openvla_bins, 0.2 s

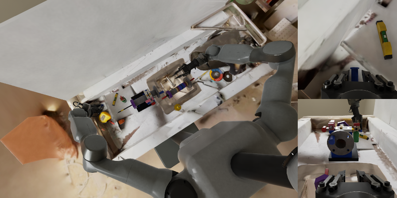R 198 -171 990, -79 51 34, -48 -86 16, 27. L -385 56 1059, 16 -20 97, 93 37 -7, 31. Camera 1069, 0 -18 -98

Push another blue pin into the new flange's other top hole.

128 128 128 128 128 128 78 128 127 130 128 127 127 54
